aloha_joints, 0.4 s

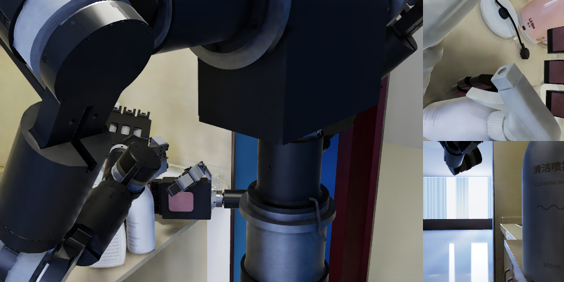R joints 132 -99 -155 8 18 -61 116, 470 -62 122, 20 63 75, 31 69 -66, 100, tips -33 87 166, 24 194 215, 20 221 190, 20 239 159. L joints 57 87 152 79 97 -15 68, 498 -22 216, -7 -90 -43, -100 7 1, 61, tips -24 -97 158, -22 -159 171, -29 -182 148, -28 -201 120. Torso joints 103. Base. Camera -516 817 757, 64 -69 -34, -73 -68 0
[0.997, 1.522, 2.647, 1.371, 1.701, -0.262, 1.185, 0.50, -0.024, -0.097, 0.158, -0.022, -0.159, 0.171, -0.029, -0.182, 0.148, -0.028, -0.201, 0.120, 2.303, -1.724, -2.700, 0.147, 0.315, -1.061, 2.032, 0.86, -0.033, 0.087, 0.166, 0.024, 0.194, 0.215, 0.020, 0.221, 0.190, 0.020, 0.239, 0.159, 0.103, 0.000, 0.000, 0.000]

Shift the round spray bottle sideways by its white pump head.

[0.995, 1.529, 2.679, 1.338, 1.790, -0.305, 1.086, 0.49, -0.025, -0.097, 0.158, -0.022, -0.159, 0.171, -0.029, -0.182, 0.148, -0.028, -0.201, 0.120, 2.303, -1.724, -2.700, 0.147, 0.315, -1.061, 2.032, 0.85, -0.034, 0.087, 0.165, 0.024, 0.194, 0.215, 0.020, 0.221, 0.190, 0.020, 0.239, 0.159, 0.103, 0.000, 0.000, 0.000]
